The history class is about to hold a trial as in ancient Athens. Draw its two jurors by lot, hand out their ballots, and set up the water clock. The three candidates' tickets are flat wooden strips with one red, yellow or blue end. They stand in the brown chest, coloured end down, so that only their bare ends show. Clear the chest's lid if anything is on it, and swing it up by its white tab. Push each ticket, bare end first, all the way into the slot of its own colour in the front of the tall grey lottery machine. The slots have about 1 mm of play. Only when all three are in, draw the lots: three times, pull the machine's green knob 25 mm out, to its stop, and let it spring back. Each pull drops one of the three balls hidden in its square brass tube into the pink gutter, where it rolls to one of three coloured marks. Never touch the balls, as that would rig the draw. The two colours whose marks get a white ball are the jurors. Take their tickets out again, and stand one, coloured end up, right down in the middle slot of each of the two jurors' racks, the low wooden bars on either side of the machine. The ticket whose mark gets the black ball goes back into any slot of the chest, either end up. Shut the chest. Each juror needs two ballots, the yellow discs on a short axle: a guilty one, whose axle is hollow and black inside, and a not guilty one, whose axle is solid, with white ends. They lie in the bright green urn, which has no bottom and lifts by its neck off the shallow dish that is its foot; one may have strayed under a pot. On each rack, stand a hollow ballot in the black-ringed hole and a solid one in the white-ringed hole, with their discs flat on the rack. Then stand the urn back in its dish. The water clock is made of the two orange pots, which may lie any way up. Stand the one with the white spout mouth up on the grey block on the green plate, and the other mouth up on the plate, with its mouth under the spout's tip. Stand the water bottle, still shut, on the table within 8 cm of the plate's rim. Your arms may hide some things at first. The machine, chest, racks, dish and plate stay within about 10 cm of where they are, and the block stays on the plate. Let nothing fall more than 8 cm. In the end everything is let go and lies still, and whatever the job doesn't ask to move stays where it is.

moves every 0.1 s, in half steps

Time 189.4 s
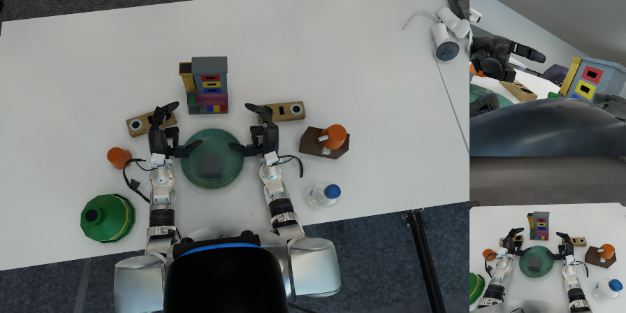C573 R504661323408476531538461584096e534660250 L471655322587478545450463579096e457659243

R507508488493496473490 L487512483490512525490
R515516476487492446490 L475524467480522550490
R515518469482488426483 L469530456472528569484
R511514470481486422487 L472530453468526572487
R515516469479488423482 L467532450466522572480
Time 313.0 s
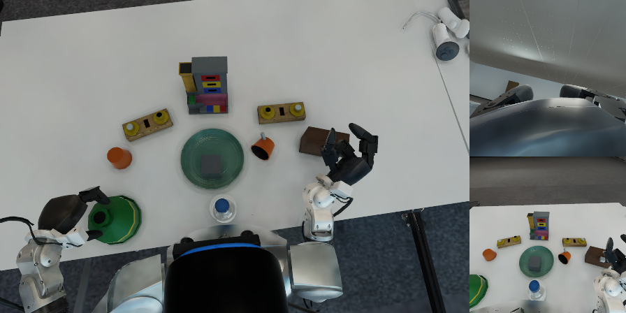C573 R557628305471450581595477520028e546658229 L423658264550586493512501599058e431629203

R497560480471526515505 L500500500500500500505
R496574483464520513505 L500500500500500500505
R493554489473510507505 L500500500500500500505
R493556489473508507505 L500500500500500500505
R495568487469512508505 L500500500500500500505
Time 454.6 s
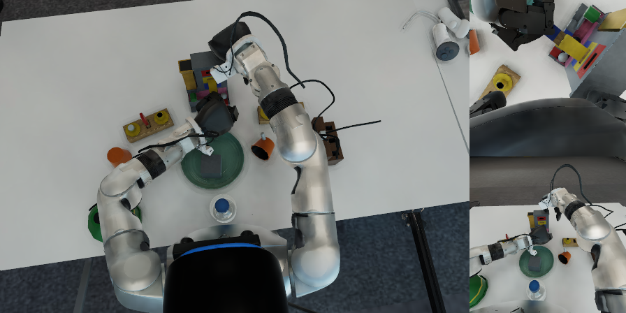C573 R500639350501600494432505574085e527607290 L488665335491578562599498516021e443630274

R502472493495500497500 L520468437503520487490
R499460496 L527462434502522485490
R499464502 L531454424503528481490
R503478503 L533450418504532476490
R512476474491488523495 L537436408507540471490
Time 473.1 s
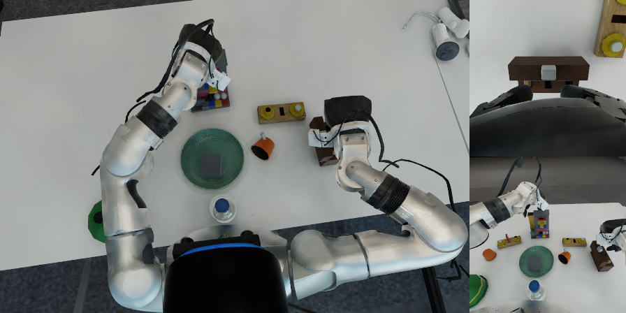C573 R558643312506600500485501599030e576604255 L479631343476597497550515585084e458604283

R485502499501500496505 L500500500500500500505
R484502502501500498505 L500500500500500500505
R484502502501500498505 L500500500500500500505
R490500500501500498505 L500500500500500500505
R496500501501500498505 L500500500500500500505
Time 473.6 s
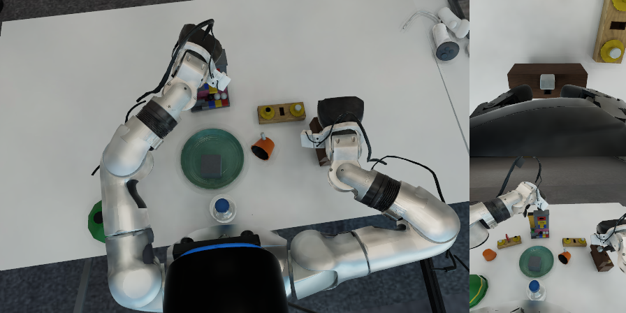C573 R555644312507600501485500599030e576606258 L479631343476597497550515585084e458604283

R498498500501500498505 L500500500500500500505
R499500502501498498505 L500500500500500500505
R498500500502498500505 L500500500500500500505
R499500502500498500505 L500502500500500500505
R497512503500498500505 L500500500500500500505
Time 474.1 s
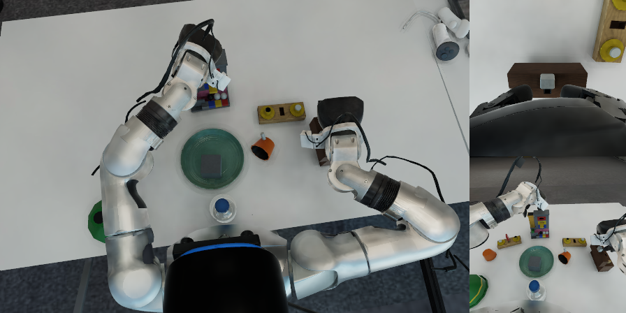C573 R555644312507600501485500599030e576606258 L479631343476597497550515585084e458604283

R497522503500498498505 L500500500500500500505
R499526502501498498505 L500500500500500500505
R503518503501500498505 L500500500500500500505
R505514503502500500505 L500500500500500500505
R505514503502500500505 L500500500500500500505
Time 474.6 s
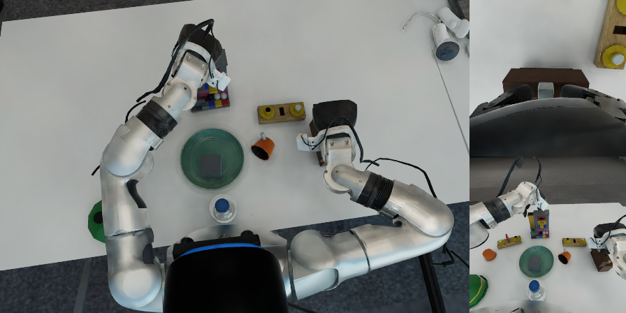C573 R554648312508600501483500599030e576608259 L479631343476597497550515585084e458604283

R504518501500500500505 L500500500500500500505
R502518501500502500505 L500500500500500500505
R504518501500502500505 L500500500500500500505
R504512501500502500505 L500500500500500500505
R504506501502502500505 L500500500500500500505
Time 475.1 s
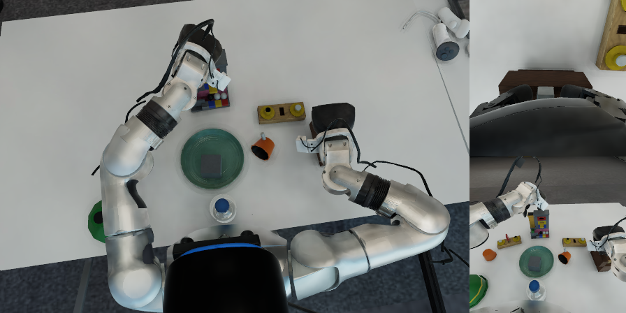C573 R555651313508600501483500599030e576610259 L479631343476597497550515585084e458604283

R502502501500500500505 L500500500500500500505
R502502500500500500467 L500500500500500500505
R502502500500500498467 L500500500500500500505
R504502499500502498479 L500500500500500500505
R504500499500502500486 L500500500500500500505
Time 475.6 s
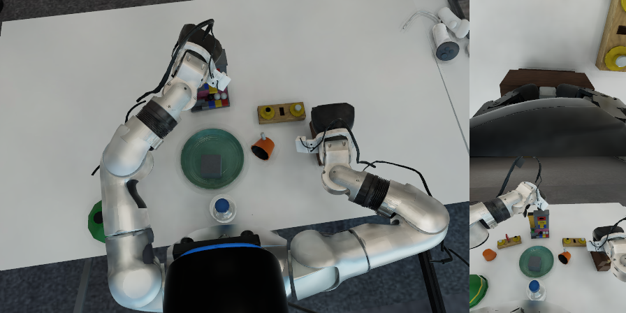C573 R554652313508600501483500598017e576610260 L479631343476597497550515585084e458604283

R502500500500502500486 L500500500500500500505
R502500500500500500486 L500502500500500500505
L500500500500500500505
L500500500500500500505
L500500500500500500505
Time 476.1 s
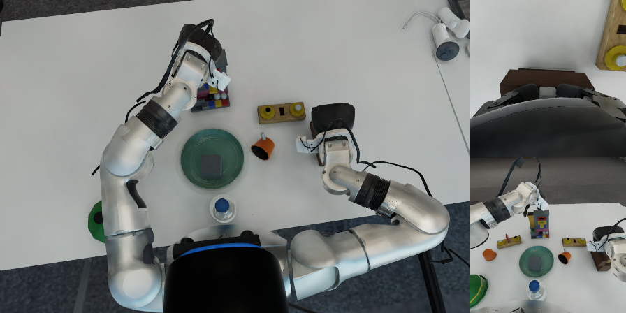C573 R555652313508600502483500598017e576609259 L479631343476597497550515585084e458604283

L500500500500500500505
R509496502498500515490 L500500500500500500505
R517492502494500532490 L500500500500500500505
R519492503490500544490 L500500500500500500505
R516494504492498549490 L500500500500500500505
R512496507494498551490 L500500500500500500505
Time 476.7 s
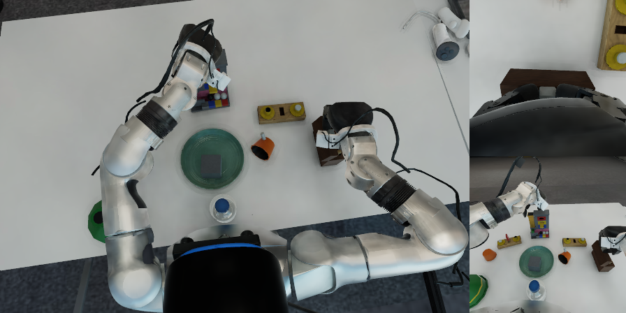C573 R560651313485599497484501599018e577605253 L479631343476597497550515585084e458604283

R512498507494498551490 L500500500500500500505
R513500509492498551490 L500500500500500500505
R513502509494496551490 L500500500500500500505
R514504507494496551490 L500500500500500500505
R514504505494498551490 L500500500500500500505
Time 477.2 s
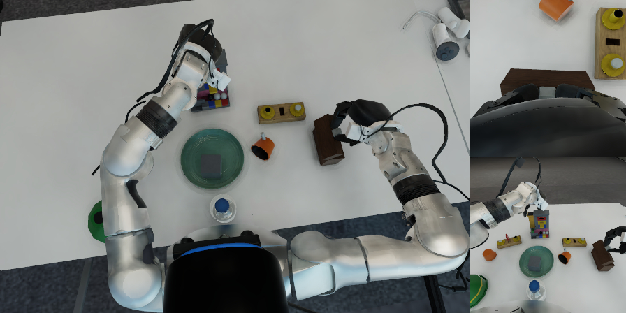C573 R565651314452587491484501599018e577605251 L479631343476597497550515585084e458604283

R509504504497512544490 L500500500500500500505
R504504501499524537490 L500500500500500500505
R500504500499534531490 L500500500500500500505
R502504500501538529490 L500500500500500500505
R501504498501540529490 L500500500500500500505
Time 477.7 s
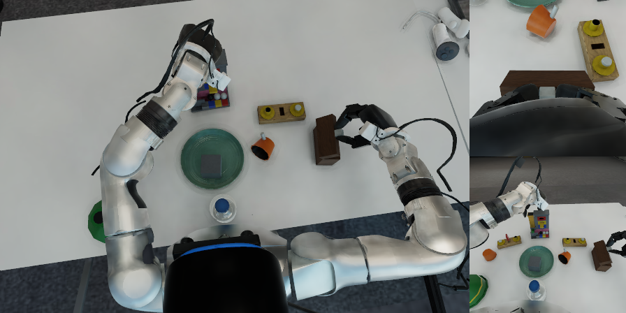C573 R566653314433574501501500600018e578606251 L479631343476597497550515585084e458604283

R501504496503542528490 L500500500500500500505
R501506496505542528490 L500500500500500500505
R500506494507540527490 L500500500500500500505
R500508494507540527490 L500500500500500500505
R498508492509540527490 L500500500500500500505
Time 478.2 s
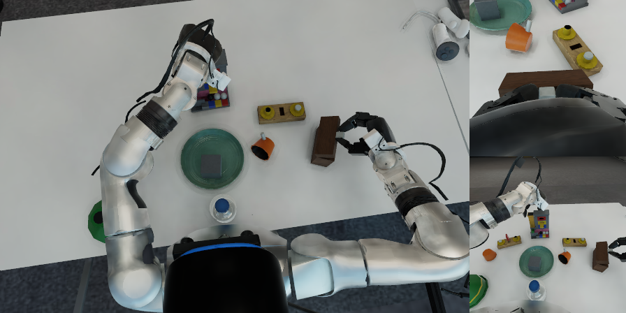C573 R567654313425561525531499595018e577604249 L479631343476597497550515585084e458604283

R498508490511540526490 L500500500500500500505
R497508488513540526490 L500500500500500500505
R497510488513540526490 L500500500500500500505
R495510489514542525490 L500500500500500500505
R495510489514542523490 L500500500500500500505
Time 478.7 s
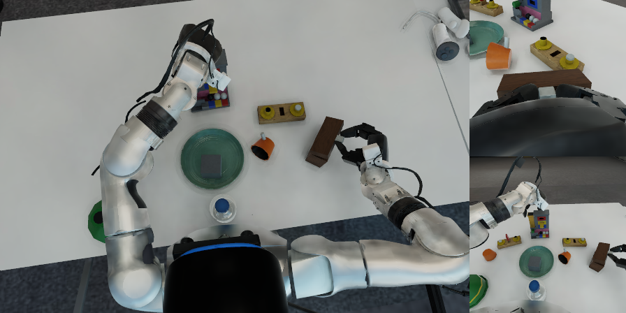C573 R568656310429543556561498579018e578604248 L479631343476597497550515585084e458604283

R495510489516542523490 L500500500500500500505
R493510487518540522490 L500500500500500500505
R493512487519542520490 L500500500500500500505
R492512485519542518490 L500500500500500500505
R490514486519540518490 L500500500500500500505
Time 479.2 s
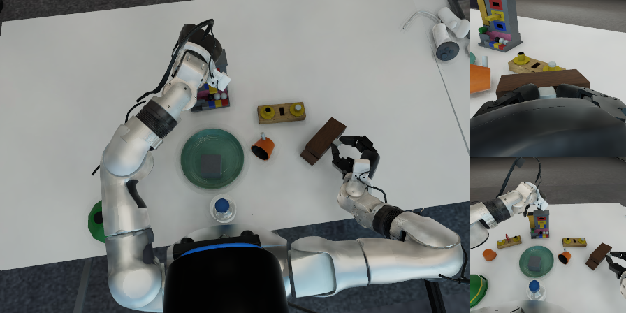C573 R566658308446525580583498556018e578611249 L479631343476597497550515585084e458604283

R490514486518540514490 L500500500500500500505
R488514486517538512490 L500500500500500500505
R493510489512526507490 L500500500500500500505
R493510489510524506490 L500500500500500500505
R491512490509528504490 L500500500500500500505
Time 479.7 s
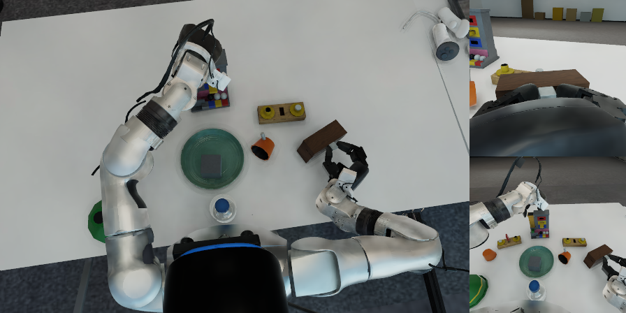C573 R564661307466511593594499534018e577623248 L479631343476597497550515585084e458604283

R491512490509528504490e489580449 L500500500500500500505
R491506496506532499490 L500500500500500500505
R487504499499538496490 L500500500500500500505
R496498501496526493490 L500500500500500500505
R506500499491508488490 L500500500500500500505
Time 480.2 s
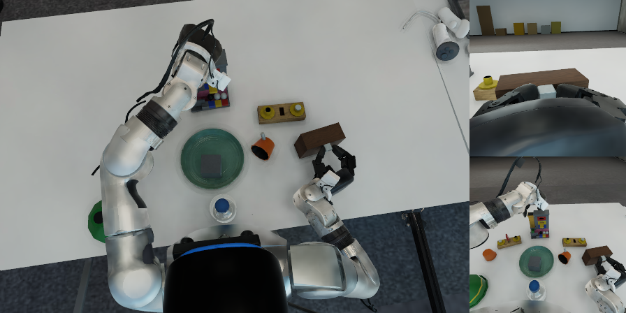C573 R562662306489505599599502511018e565648234 L479631343476597497550515585084e458604283

R505504495491498490527 L500500500500500500505
R500506494496500499527 L500500500500500500505
R498506492496500501520 L500500500500500500505
R493500498500498502514 L500500500500500500505
R491500498500498502510 L500500500500500500505
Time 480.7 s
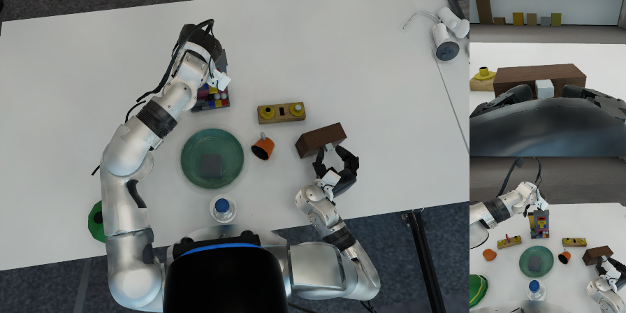C573 R563663306489509599599499511032e565647233 L479631343476597497550515585084e458604283

R492498500500498502508 L500500500500500500505
R494500500500500502507 L500500500500500500505
R496500499500500502506 L500500500500500500505
R498500500500500500506 L500500500500500500505
R500500500500500500506 L500500500500500500505
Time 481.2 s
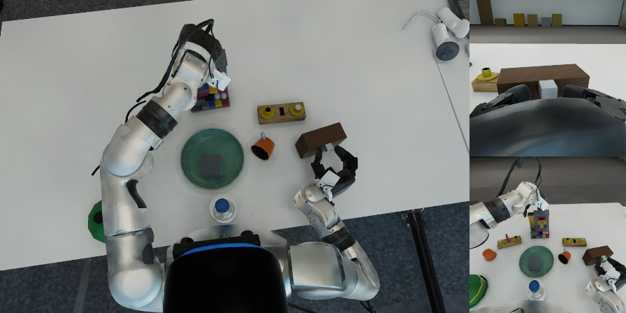C573 R562663305489508599599499511034e565647232 L479631343476597497550515585084e458604283

R500500500500500500505 L500500500500500500505
R500500500500500500505 L500500500500500500505
R500500500500500500505 L500500500500500500505
R502498485500500500505 L500500500500500500505
R504496468500500500505 L500500500500500500505
R506494457502500500505 L500500500500500500505
R506488459504500499505e482498445 L500500500500500500505
R502488477504500499505e478506462 L500500500500500500505
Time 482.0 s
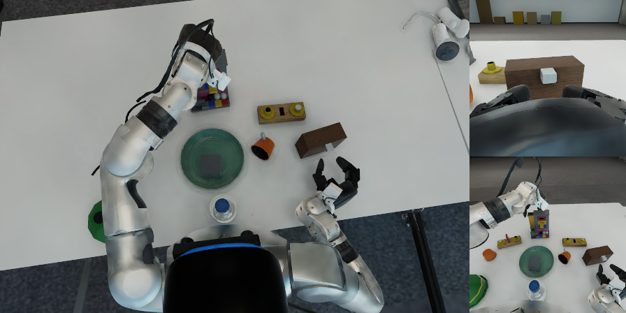C573 R563663298490510599599501510035e565645226 L479631343476597497550515585084e458604283

R502488493503500497505 L500500500500500500505
R483468515509484485505 L500500500500500500505
R462450522513470476505 L500500500500500500505
R443438529516458465505 L500500500500500500505
R435440530518456463505e504502516 L500500500500500500505
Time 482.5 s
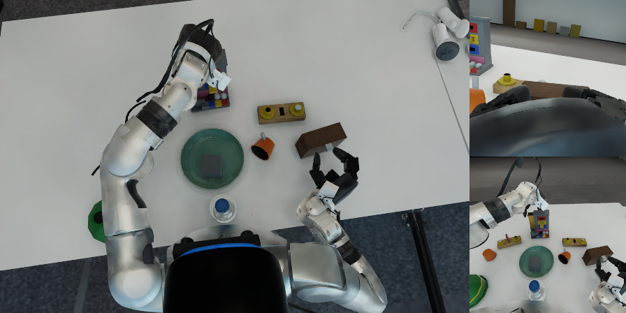C573 R556654302473504596595484528035e566644227 L479631343476597497550515585084e458604283

R432448531518452456505e501506520 L500500500500500500505
R430454534520450448505 L500500500500500500505
R431462536520448441505
R429478536519448442505
R433490535518450440505
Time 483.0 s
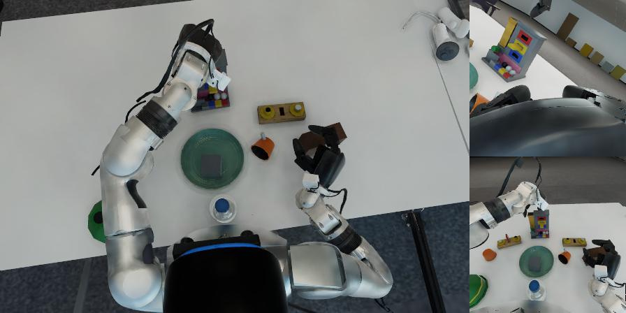C573 R540644310439507579563445554035e569643236 L479631343476597497550515585084e458604283

R433492535520452439505
R434496535521456437505
R436500534521460435505
R440504533522462433505
R442506533524464430505
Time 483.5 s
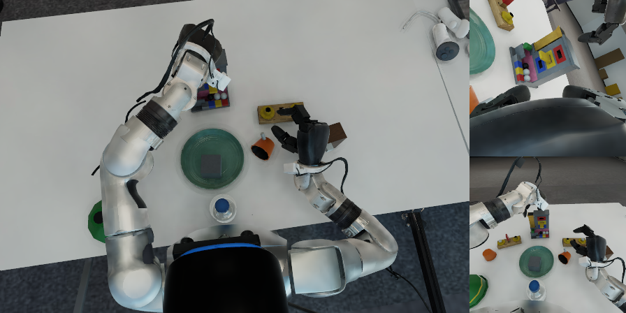C573 R525641318424528558510416553035e571639250 L479631343476597497550515585084e458604283

R445508534526468430505
R445508534526472430505
R447512536530476429505
R447512536532478428505
R448514538534482428505
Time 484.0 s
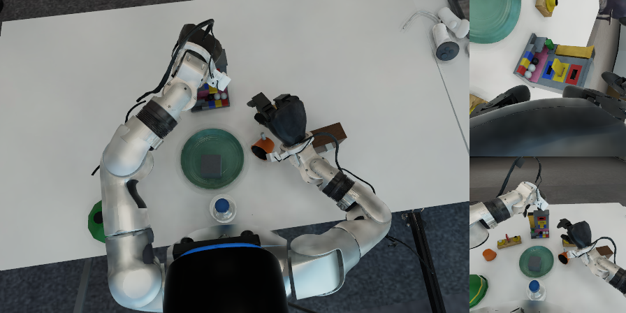C573 R513642325432552552459415532035e568636263 L479631343476597497550515585084e458604283

R450514539536484429505
R452516539538488431505
R454518540540490430505
R454524540543492432505
R455526542545494433505
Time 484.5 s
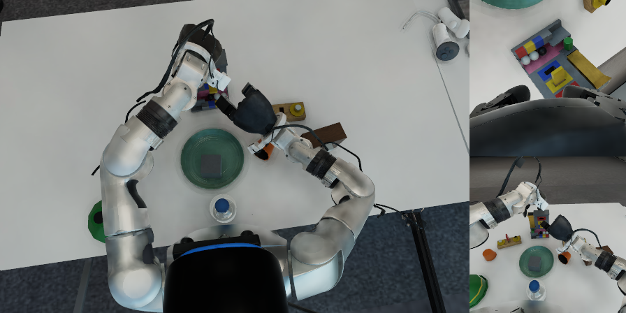C573 R499646332459566563415448499035e559632276 L479631343476597497550515585084e458604283

R455536542550496436505
R457538544554500437505e438510532
R460544545557502439505 L499514504
R460540547559502440505 L498526509
R481520538542504461505 L495536514
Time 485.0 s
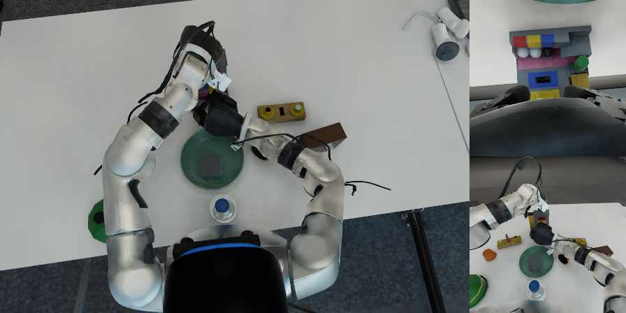C573 R487657337481553582402491483035e546635282 L479633343476597497550514585084e458605283

R500502527522506482505 L493538514
R509488518508506498505 L494526510
R501482514505504503505 L493512506
R499482513503504503505 L494506501
R499482511503502503505 L498506500
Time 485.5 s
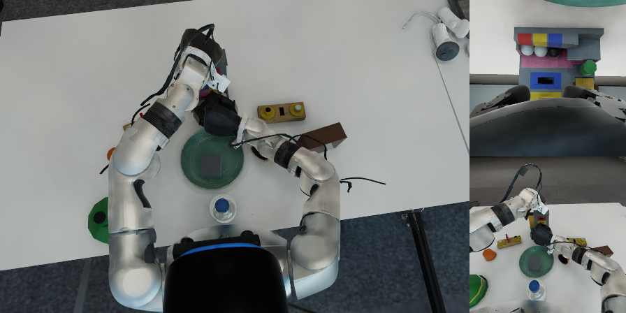C573 R487659340486548587401501484035e544635283 L478637345476597497550514586084e460607284

R500486508503502503505 L498506500
R502490508502502501505 L498506499
R501492506500502502505 L498504499
R499496502500500502505
R500498500500500500505
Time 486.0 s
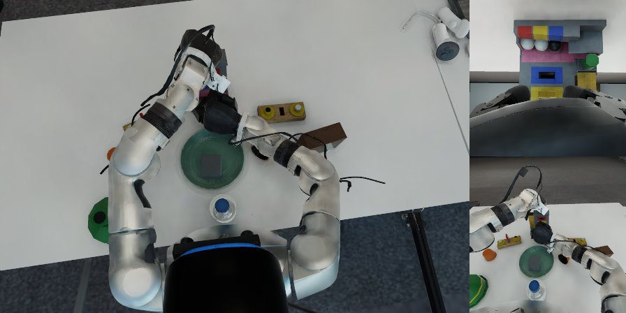C573 R487657341487546588401500485035e543635283 L478637345476597497550515585084e460607284

R500500500500500500505
R500500500500500500505
R500500498500500500505
R500500498500500500505
R500500498500500500505 L498504500
R500500500500500500505
R500500500500500500505
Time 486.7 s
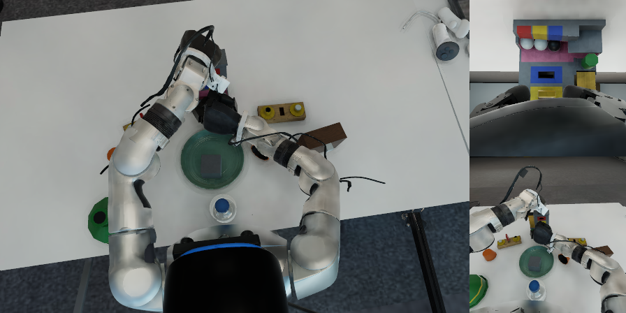C573 R487657341487546588401500485035e543635283 L478638345476597497550515586084e460607284

R500500500500500500505
R500500500500500500505
R500500500500500500505 L502504500
R500500500500500500505 L502506500
R500500500500500500505 L500510500
L500512500
L501512498
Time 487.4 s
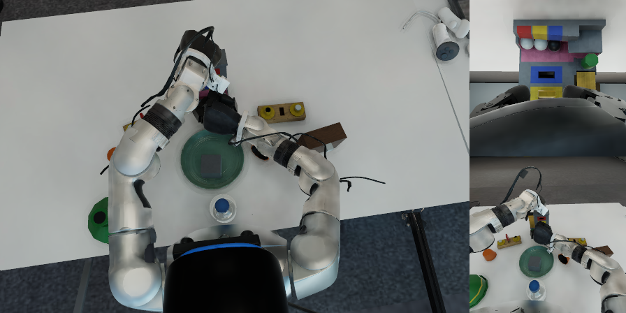C573 R487657341487546588401500485035e543635283 L478638345476597498550514586084e460608284

L501514498
L501514498
L501516496
L501516496
L501516496e502496500
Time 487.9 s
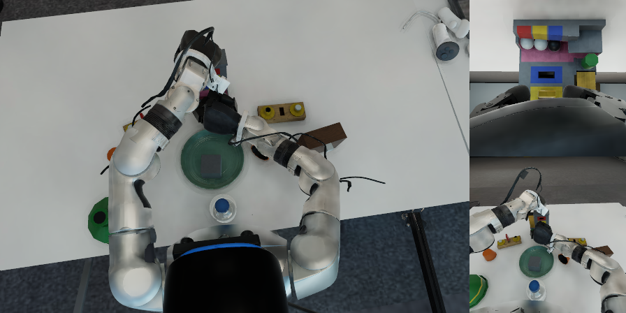C573 R487657341487546588401500485035e543635283 L478638346476597500550513586084e460608284

L501518496494500500500e502494500
L502520493491500498500
L500518494493500498500
L502518493494500500500
L502518491492502500500
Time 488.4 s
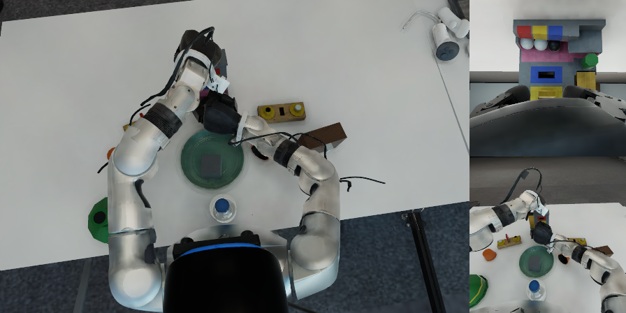C573 R487657341487546588401500485035e543635283 L478638346476597500550512586084e460607284

R499504515504500501500 L502520491492500500500
R497508528511500501500 L502520491492502500500
R499506539510502500500 L502520491492500500500
R505500544508502498500 L502520491492500500500
R507498529 L502520491492500500500
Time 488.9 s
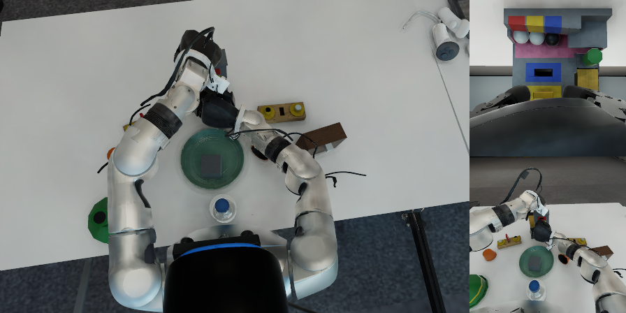C573 R486658346485542590401500484035e536635284 L478638346476597500550512586084e460607284

R508502515 L502522491492500500500
R505504505 L502522491492500500500
R502504501 L502522491492500500500
R500502500498500499462 L502522491492500500500
R498502499498500499462 L502522491492500500500
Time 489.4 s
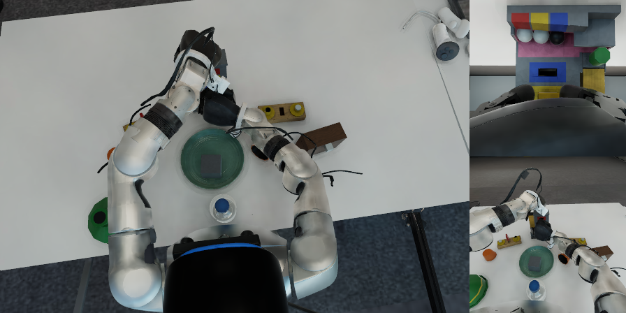C573 R487658348486541590401500485027e535635284 L478638346476597501550512586084e460607284

R498502499498500499476 L502522491492502500500
R500502500500500500482 L502522491492502500500
R500502498500500500482 L502524491492502500500
R500502500500500500482 L502524491492500500500
R501502489494500500490 L502524491492500500500
R503502479489500499490 L502524491492500500500
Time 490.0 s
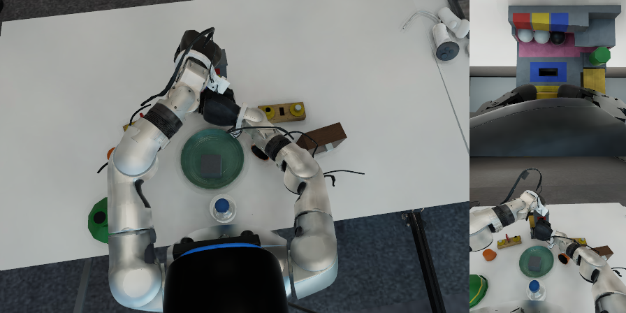C573 R487658347486542590401500485021e536635284 L478638346476597501550512586084e460607284

R502500467489498499490 L502524491492502500500
R501502463494498500490 L502524491492502500500
R500502467 L502524491490502500500
R499502478 L502524491490500500500
R500502482 L500524492492500500500
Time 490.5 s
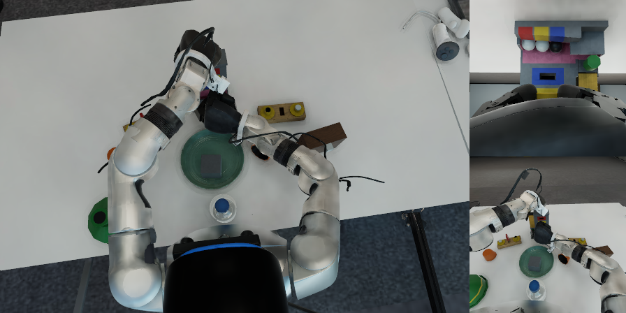C573 R488658341487547587401500485021e543634283 L478638346476597501550511586084e460607284

R502500483 L502524491490500500500
R501500481 L502524491490502500500
R502498483 L500522492490500500500
R502498483e513492501 L501522489490502500500
R502496485e511490501 L501522489490500500500
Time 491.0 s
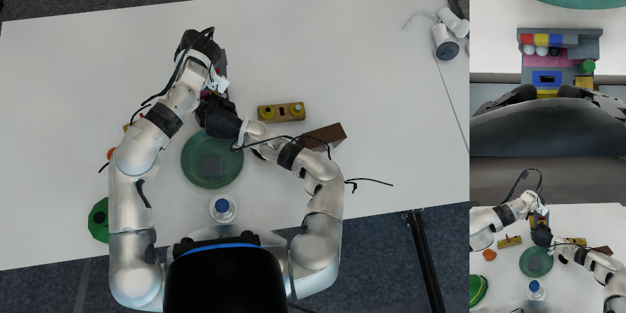C573 R488658338486547587401501484021e546634282 L478638347476597501550511586084e460607284

R502498491 L501520489492500500500
R499496496 L501520489492500500500
R500494502 L501520489492502500500
R500494502 L500522492492500500500
R500494502 L502522491490500500500
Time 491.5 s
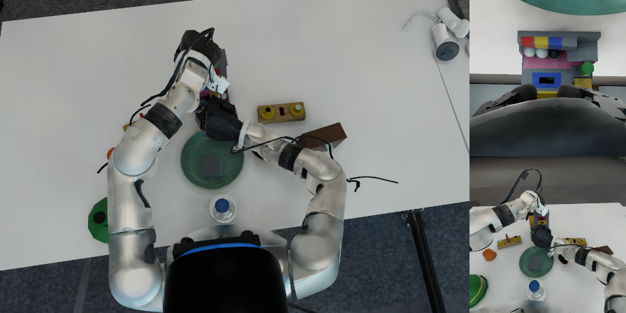C573 R488659336486547587401501484021e547634283 L478638346476597501550511586084e460607284

R500494502 L502524491490500500500
R500494502 L502522491490502500500
R500496502 L501522489490502500500
L501522489490500500500
L501522489492500500500
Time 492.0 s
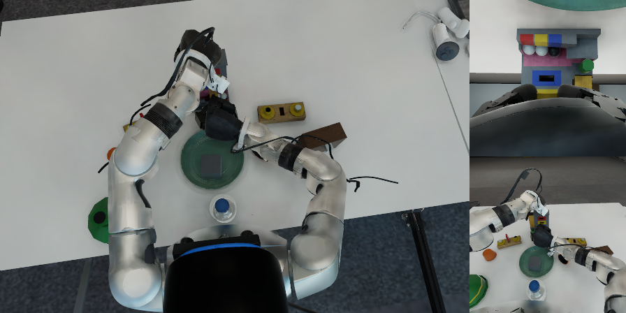C573 R488658337486547587401500484021e547634283 L478638346476597501550511586084e460607284

L501522489492500500500
L502522491490500500500
L502522491490500500500
L502522491490502500500
L501522489490502500500
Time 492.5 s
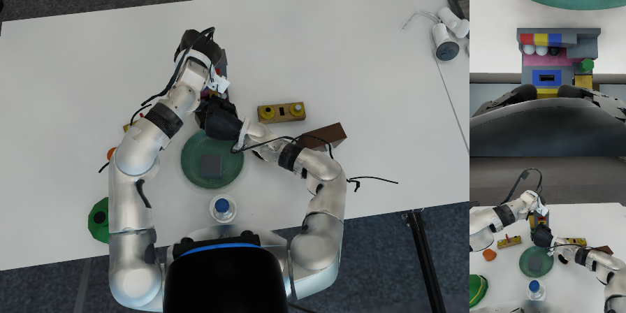C573 R488658337486547587401500484021e547634282 L478638347476597501549511586084e460607284

L501522489492502500500
R525486500484514518490 L501506489492500500500
R549472498468528537490 L502490491490500500500
R563466495455536552490 L500474492490500500500
R558468492452536557490 L501462496493500498500
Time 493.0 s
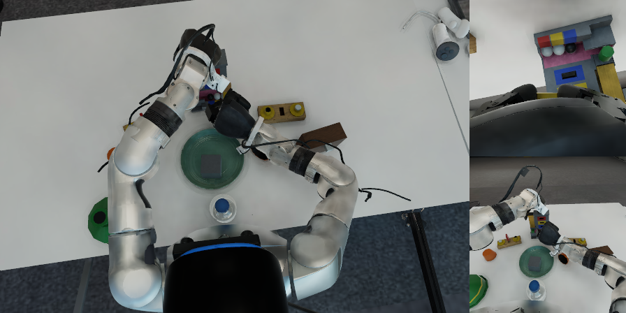C573 R496655337490558581401483500021e553634280 L478637345474597497549516585084e461606284

R559472496453538559490 L504468499
R561474497455538559490 L504482499
R563478497454538557490 L471482474503484505500
R563482497454538557490 L436474450507468513500
R563484497454538557490 L420488433509460520500
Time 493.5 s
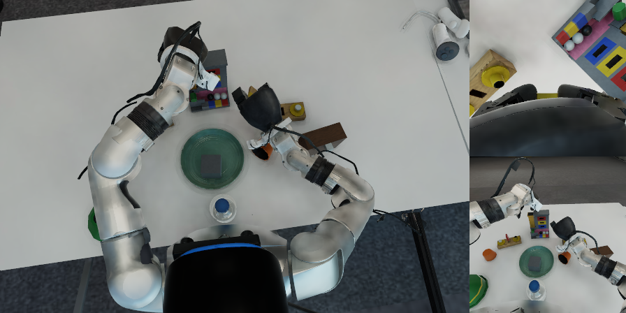C573 R513652336482580557426451546021e562635272 L469632340471596494537517591084e453602282

R563486497455538559490 L429512429508460523500
R565488498454538557490 L425528432509458520496
R565488498454540557490 L419538431509458520500
R565496498454540557490 L418544434509458520500
R565506498454538557490 L420548435509458520500
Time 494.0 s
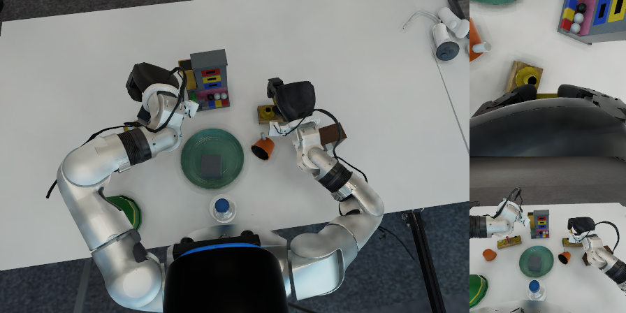C573 R528652335461585535469452582021e566636267 L450639325458590487503516599084e442603278

R556524501464532546490 L419554438509458518500
R546538501471524534490 L417556438511460518500e480536495
R527528502486514518490 L419564440509462518500e484546496
R511510501496504507490e497512495 L424568445511464520500
L433574453511468518495
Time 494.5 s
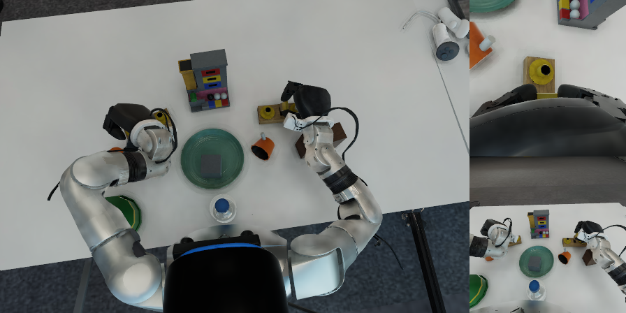C573 R535657335449581528491462592021e566638264 L432655310451583475470511595084e438612276

L435578461513472517495
L463542482511484512500
L485510499510494506500
L500494506
hold
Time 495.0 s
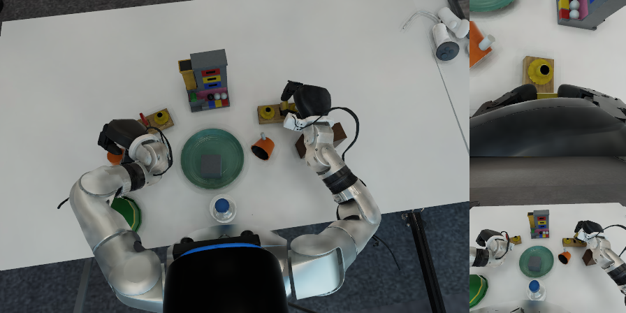C573 R535657335449581528490461592021e566638264 L426663306448582475462504592081e436623273

hold
hold
R500506500
R500512500
R500514500
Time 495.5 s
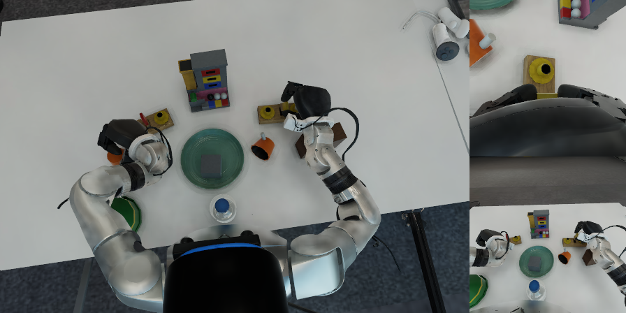C573 R535658335449581528490462592021e566639264 L426663306448582475461504592081e436623273

R500514500
R502516500
R506514500
R510508500
R510504500
